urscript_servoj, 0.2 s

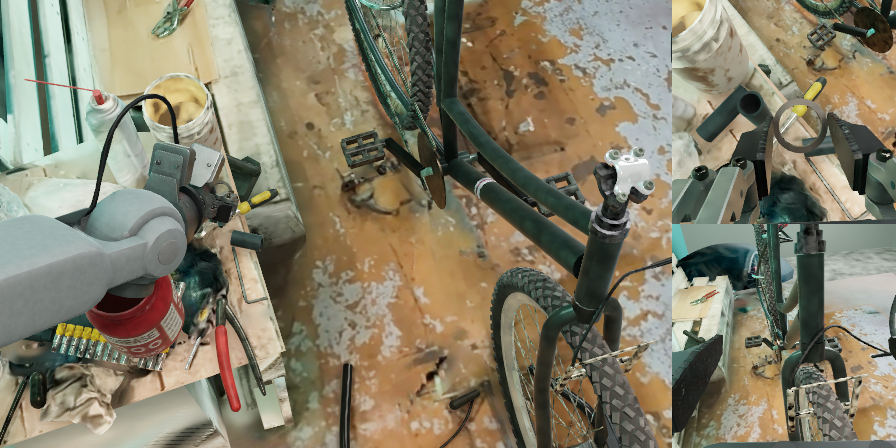R joints -100 62 72 133 41 -30 -25, 425 -327 244, 93 26 -25, 27 -96 1, 100. L joints 114 54 -61 -97 -140 13 -26, 654 237 174, 61 -1 -79, -12 -99 -8, 35. Camera 181 -13 1063, 45 8 -89, 17 -99 0
servoj([-1.7369, 1.0778, 1.2590, 2.3269, 0.7165, -0.5293, -0.4348]) # right
rq_move(0) # right
servoj([1.9981, 0.9479, -1.0606, -1.6904, -2.4471, 0.2252, -0.4565]) # left
rq_move(166) # left

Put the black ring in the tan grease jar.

servoj([2.0262, 0.9703, -1.0839, -1.6372, -2.5078, 0.1726, -0.5228]) # left
rq_move(205) # left
